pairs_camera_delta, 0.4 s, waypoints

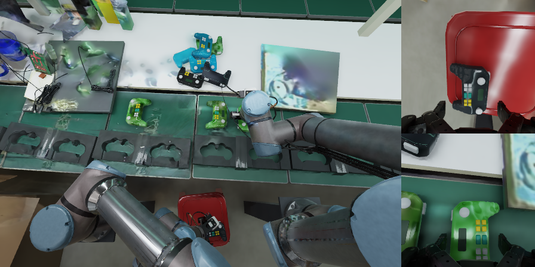R 210 -72 801, 16 5 99, 99 0 -16, 88. L 45 497 871, 36 41 84, -13 -87 48, 88. Camera 757, 0 -33 -94

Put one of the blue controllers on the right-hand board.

R: position x=-7 y=-19 z=-66 rotation rx=-0.1 ry=-0.1 rz=+0.0 | L: position x=+0 y=+0 z=+0 grip=-1
